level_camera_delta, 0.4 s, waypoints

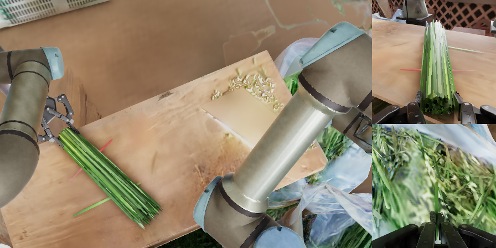R 427 1545 561, 0 100 0, -61 0 79, 5. L -308 1337 419, 61 54 -58, -68 0 -73, 46. Camera 1353, 0 95 32, 100 0 0

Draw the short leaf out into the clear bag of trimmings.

R499499499500500500515 L500500500500500500496
